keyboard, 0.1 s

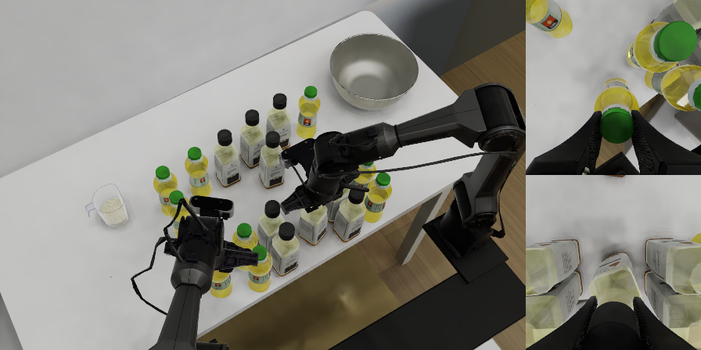R 106 1001 539, -6 99 13, 88 -1 48, 28. L -85 994 413, 3 98 22, 99 0 -13, 27. Camera 1150, 0 86 52, 100 0 0

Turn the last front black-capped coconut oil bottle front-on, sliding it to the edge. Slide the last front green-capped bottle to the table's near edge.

R> d3 s5 e3 x28 L> d2 s4 e1 x27
